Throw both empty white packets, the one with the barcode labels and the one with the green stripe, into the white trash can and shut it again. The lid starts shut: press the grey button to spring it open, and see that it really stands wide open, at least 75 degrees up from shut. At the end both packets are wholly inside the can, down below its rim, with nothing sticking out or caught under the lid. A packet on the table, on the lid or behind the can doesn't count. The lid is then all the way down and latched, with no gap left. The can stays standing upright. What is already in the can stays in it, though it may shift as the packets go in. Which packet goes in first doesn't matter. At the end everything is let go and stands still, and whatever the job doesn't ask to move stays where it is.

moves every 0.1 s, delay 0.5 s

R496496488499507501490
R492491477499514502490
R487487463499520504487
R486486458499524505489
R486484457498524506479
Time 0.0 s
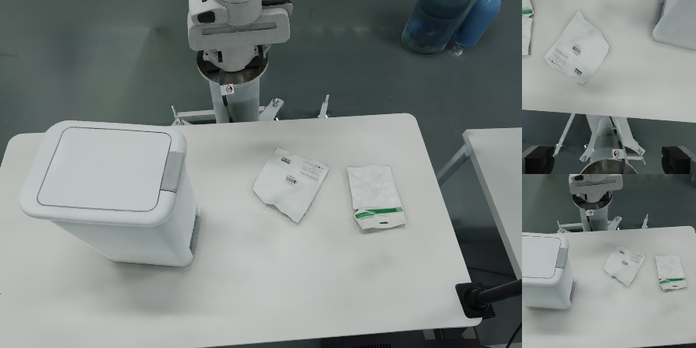C561 R492642397500600503401501486078e474557508

R486484458498524505493
R486485458499525505479
R486485457499524505493
R486487457499524505478
R486489458498525505493
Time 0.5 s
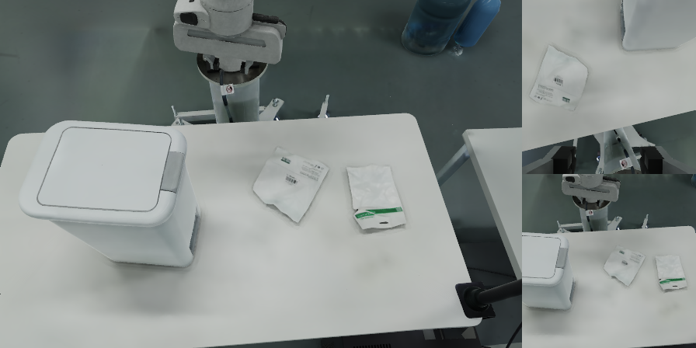C561 R485635380495600500403495525046e479554496

R485491457498524505483
R486493456498524505500
R486495456497524505500
R485496456496524505500
R486499457495523505500
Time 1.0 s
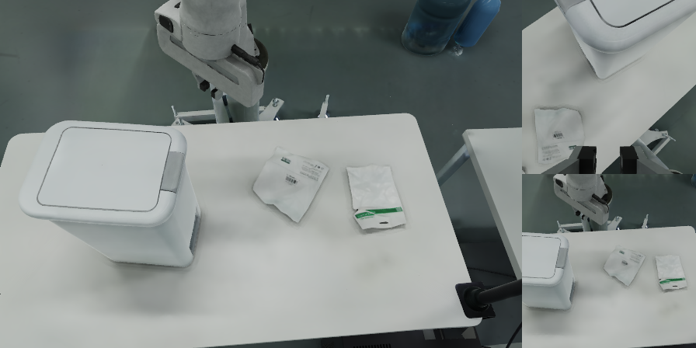C561 R477628358488599501426490567003e481552475

R487500458495522505500
R489502465496519504500
R490502471498515503500
R493501481499510502500
R496500486499507502500
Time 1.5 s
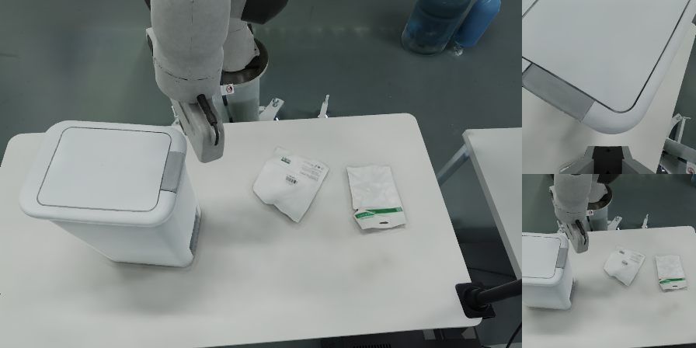C561 R470626335480598500464492593000e479555454

R499500494499504501500
hold
hold
hold
R500503501
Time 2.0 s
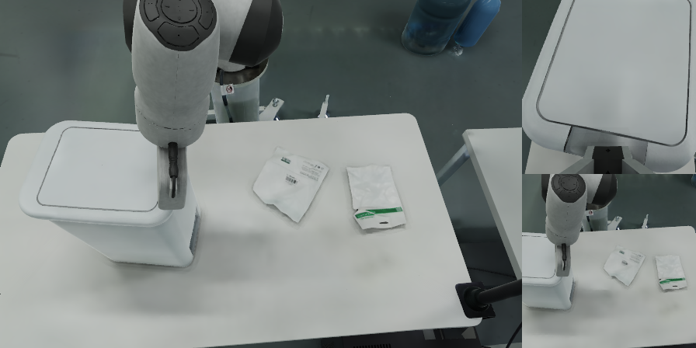C561 R465627322475597501490496599000e477561441

R500506502
R500507502
R500506502
R500506502
R500505502
R500506501
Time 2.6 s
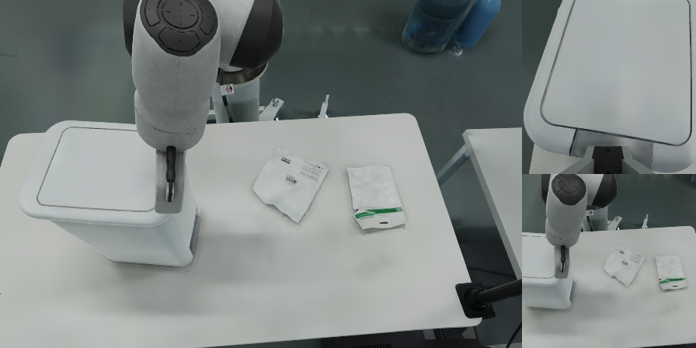C561 R465628322475597502491496599000e477561440

R500506501
R500506501
R499506501
R499506500
R499507500
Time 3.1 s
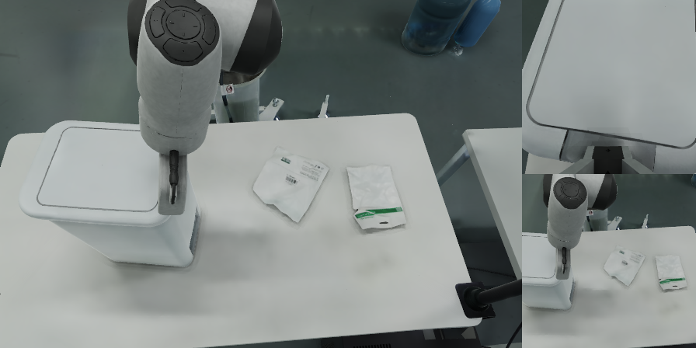C561 R465631323475597502491496599000e477561440

R499508500
R499510500
R500500500
hold
hold
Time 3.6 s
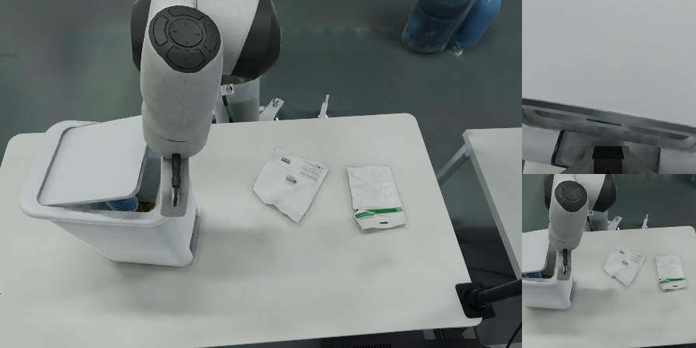C561 R465634323475597501491496599000e477561440

hold
R505485500500500500514
R510469499500500500506
R517463499500500500506
R520470500
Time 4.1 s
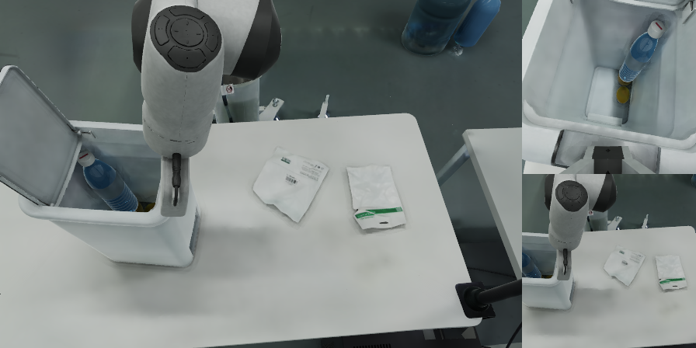C561 R465634323475597501491497599000e477561441

R516484499500500500508
R511489498500500499505
R504495499
hold
hold
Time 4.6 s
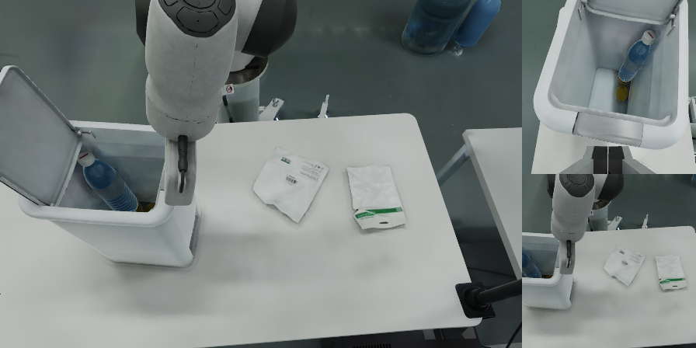C561 R472621323475597501490497599003e479560442

hold
hold
hold
R509504504502493499508
R518508508503485499508
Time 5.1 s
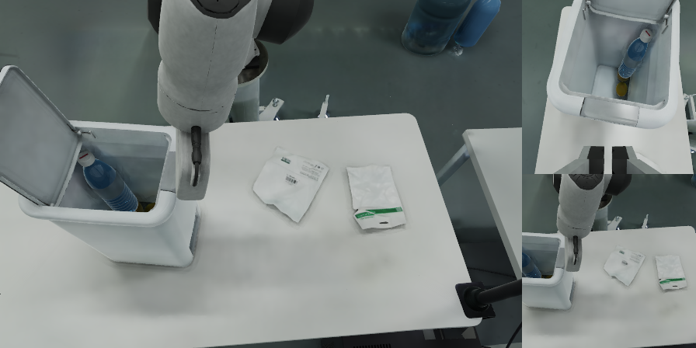C561 R474619323475597501490497599005e480560442

R527513513504479498515
R528514515505476497511
R526518515506476497516
R524520513505476497510
R523523512504475497512
R521523512504475497506
R518525511503475497500
R517527509503475497500
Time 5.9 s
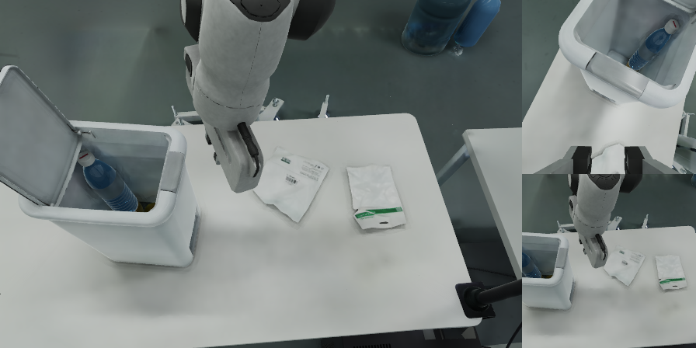C561 R487625328479598501453489587027e481559445

R515530509502475497500
R515531508502475497500
R512534506502475497500
R511536505503474498500
R510537504503474498500
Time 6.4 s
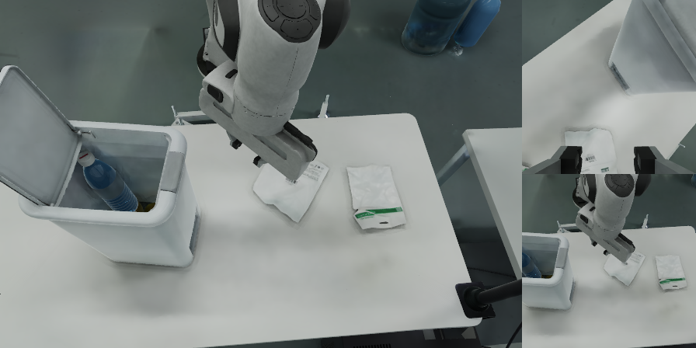C561 R499638333484599500417486554038e483558447

R510536505502475497500
R509535505502475497500
R508535505503475497500
R509535503503475498500
R508533503502475497500
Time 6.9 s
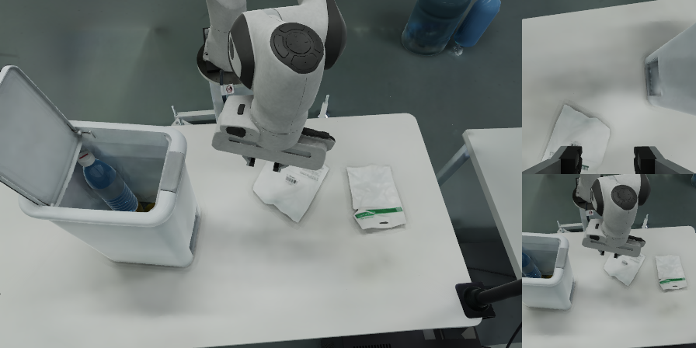C561 R506657337489599499401489507038e483559444

R507532503502475497500
R506530504503474498500
R508536503502475498500
R510543503500476497500
R507539503499479497500
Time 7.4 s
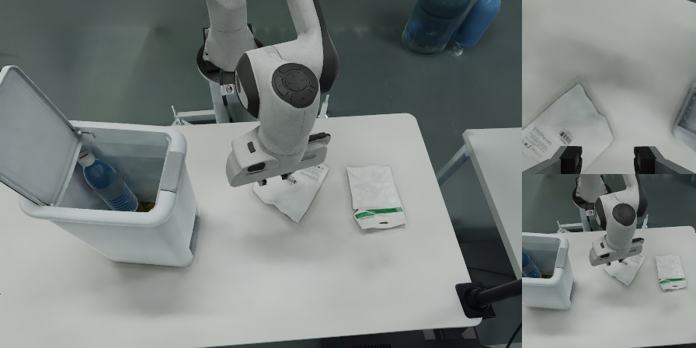C561 R511675339494600500409495459038e482563436

R503530502499483498500
R502515500500488499500
R502511501500492500500
R501505500500496500500
hold
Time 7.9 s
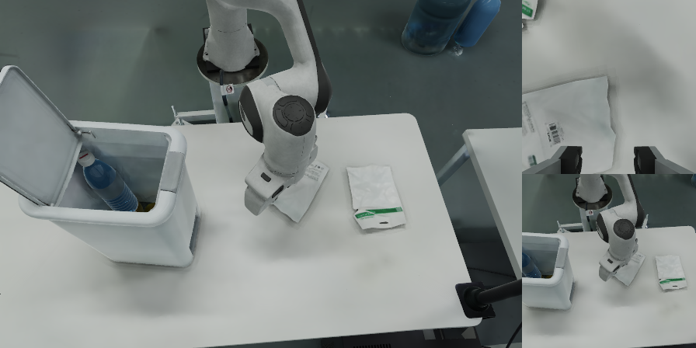C561 R516695341499600502437501423038e481570427

hold
hold
R500513500
R499525499
R499531497
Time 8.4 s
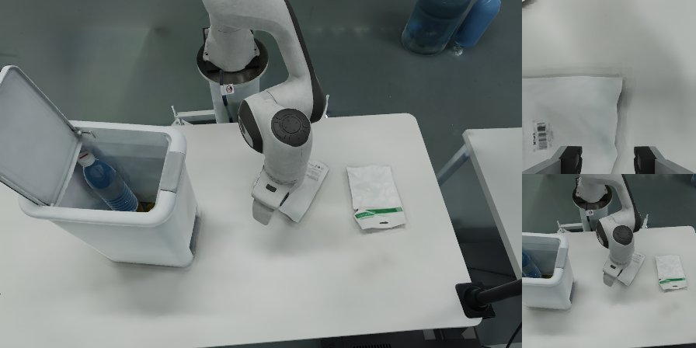C561 R516700342500600501447501415038e480574422

R499527496
R500518497
R501516498
R500512499
R499508499
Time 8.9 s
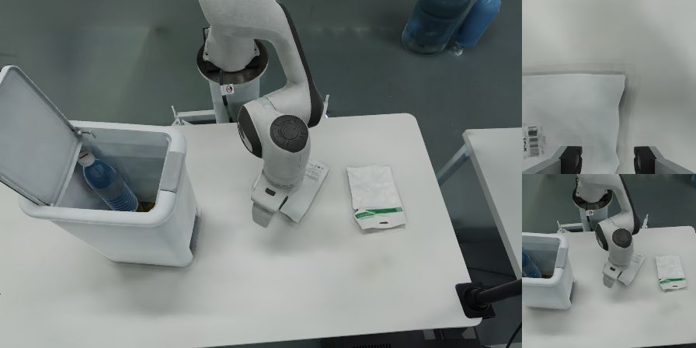C561 R516709342500600502447502415038e480577419

R499505499
R500505499
R501505499499501500462
R500503499499501500462
R499503500500500501477
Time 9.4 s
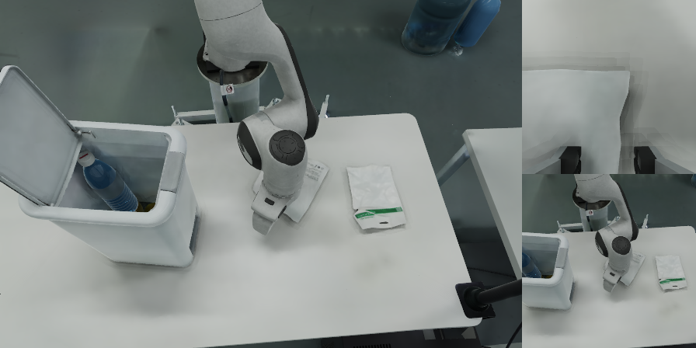C561 R516716341500600502447502415038e481582415

R499503501501500501491
R500503501500500501491
R500503501500500500491
R500502501
R500502501
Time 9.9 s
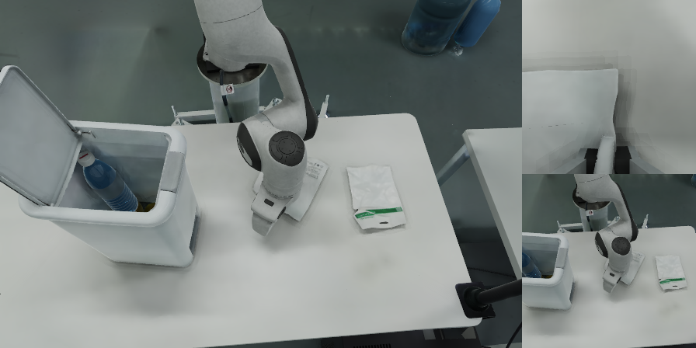C561 R516716341500600501447501415009e481583414

R500502501
R500502501
R500502501
R500502501
R500502501
R500502501
R502480504500497500491
R504457508500495500491
R504439511500494500491
R503439511501494500491
R504447510501494500491
